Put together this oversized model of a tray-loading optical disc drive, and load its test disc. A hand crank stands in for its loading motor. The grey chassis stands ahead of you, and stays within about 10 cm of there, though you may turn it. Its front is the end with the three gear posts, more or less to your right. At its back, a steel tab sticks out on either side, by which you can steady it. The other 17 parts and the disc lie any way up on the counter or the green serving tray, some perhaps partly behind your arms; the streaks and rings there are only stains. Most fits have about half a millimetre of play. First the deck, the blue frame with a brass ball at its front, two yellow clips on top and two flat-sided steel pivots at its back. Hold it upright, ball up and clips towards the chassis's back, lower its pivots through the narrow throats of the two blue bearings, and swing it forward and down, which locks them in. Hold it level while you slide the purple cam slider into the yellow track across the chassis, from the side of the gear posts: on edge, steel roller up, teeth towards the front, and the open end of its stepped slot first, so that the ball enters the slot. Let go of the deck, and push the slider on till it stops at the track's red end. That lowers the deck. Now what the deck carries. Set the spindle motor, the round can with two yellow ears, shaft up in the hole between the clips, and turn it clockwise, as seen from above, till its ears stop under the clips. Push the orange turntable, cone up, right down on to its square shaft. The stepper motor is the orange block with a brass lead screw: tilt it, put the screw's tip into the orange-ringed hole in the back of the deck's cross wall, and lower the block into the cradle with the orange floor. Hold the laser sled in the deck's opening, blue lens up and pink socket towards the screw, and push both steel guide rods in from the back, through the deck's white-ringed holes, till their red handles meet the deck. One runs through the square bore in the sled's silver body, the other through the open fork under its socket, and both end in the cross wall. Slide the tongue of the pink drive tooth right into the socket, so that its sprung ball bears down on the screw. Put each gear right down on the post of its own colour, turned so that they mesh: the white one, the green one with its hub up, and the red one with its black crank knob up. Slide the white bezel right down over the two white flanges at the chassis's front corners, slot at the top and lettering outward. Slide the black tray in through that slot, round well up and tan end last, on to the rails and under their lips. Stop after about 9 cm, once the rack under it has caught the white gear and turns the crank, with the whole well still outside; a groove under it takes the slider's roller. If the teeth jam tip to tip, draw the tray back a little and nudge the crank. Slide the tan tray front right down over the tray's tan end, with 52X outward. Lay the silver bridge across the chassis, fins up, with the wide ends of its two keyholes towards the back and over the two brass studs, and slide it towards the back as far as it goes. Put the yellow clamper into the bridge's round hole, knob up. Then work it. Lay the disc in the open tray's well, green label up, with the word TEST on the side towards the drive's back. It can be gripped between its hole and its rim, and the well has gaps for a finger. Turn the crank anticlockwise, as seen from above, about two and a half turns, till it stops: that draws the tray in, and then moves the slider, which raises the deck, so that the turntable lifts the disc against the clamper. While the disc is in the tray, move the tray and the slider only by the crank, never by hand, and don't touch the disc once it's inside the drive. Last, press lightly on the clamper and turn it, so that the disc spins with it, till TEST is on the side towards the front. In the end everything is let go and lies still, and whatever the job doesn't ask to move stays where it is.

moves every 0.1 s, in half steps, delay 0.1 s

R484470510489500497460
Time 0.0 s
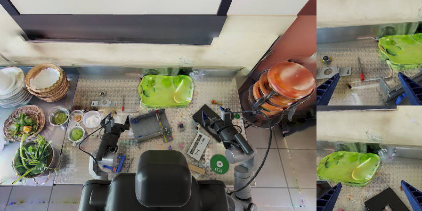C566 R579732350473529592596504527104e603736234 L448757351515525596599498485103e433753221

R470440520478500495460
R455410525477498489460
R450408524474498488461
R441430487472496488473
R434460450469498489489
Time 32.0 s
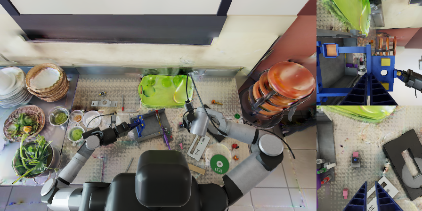C566 R554755338501593537595487530015e607674284 L479761338581525553524403510007e394733244

L497504497e540542480
L497504497
L497504497
L499504496
L499504496
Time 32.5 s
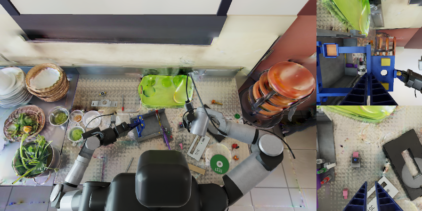C566 R554755338501593537595487530015e607674284 L478761338581525553523403510007e399737243

L500504498
L500504498
L500504498
L500504498
L513508501494502516494
L524512505489502530494
L528514504490502535494
L528516504490502535494
L526518504490504535494
L525520502490504535494
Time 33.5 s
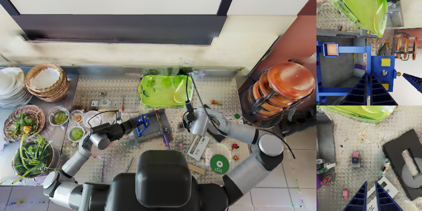C566 R554755338501593537595487530015e607674284 L485764340570552549549415520007e395730256

L523522503488502536494
L523524503488502534494
L521524501488502534494
L519526502488502536494
L517528502488502536494
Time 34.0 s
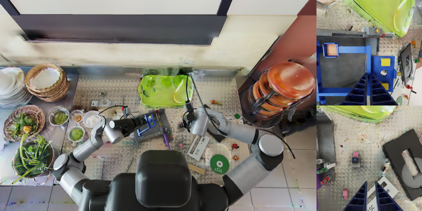C566 R554755338501593537595487530015e607674284 L490768342552574543571434527007e403728273

L516528500488502534494
L515530501486502534494
L513532501486500536494
L510532500488500536494
L508532498488502534494
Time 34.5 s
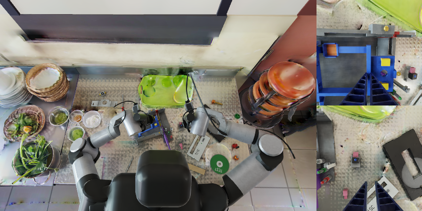C566 R554755338501593537595487530015e607674284 L494775343526590534587463532007e419724290

L503520497491500521494
L501518498492500518494
L501520496491500523494
L501520496491500523494e543472527
L499512496495500512494e519474518
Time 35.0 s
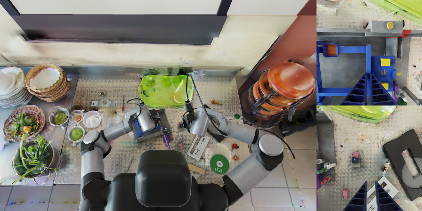C566 R554755338501593537595487530015e607674284 L496780344506596528593484534007e433721298

L499512496495500512494
L499516496493500514494
L499516496494502516494
L499516496494502518494
L499512496495500514494e526474512
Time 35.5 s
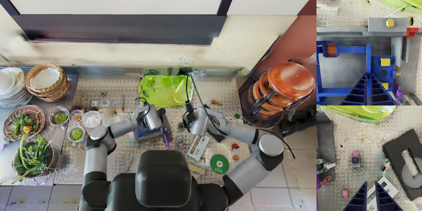C566 R554755338501593537595487530015e607674284 L496784344495597524594497534007e441716301

L499506496e507478511
L499502496
L499500496
L499500496
L499500496
L499500496
L499500496
L499500496
R475500463498500509485 L499500496
